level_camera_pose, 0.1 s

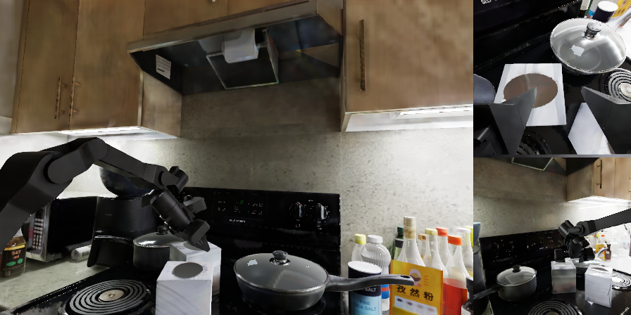R -99 192 693, 55 75 38, 57 0 -82, 74. Camera 340, 0 -8 100, 100 -3 0
R475548423555575538557500418074

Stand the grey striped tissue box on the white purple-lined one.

R476550424554575539558500418068
